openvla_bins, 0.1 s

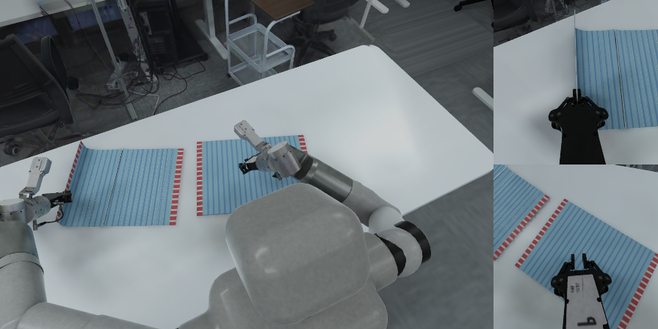R -5 -3 1085, -41 2 91, 75 -55 36, 19. L -582 95 1070, 0 -15 99, 100 0 0, 2. Camera 990, 0 -55 -84

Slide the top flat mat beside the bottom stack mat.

144 129 130 127 136 136 69 131 127 128 129 128 126 0
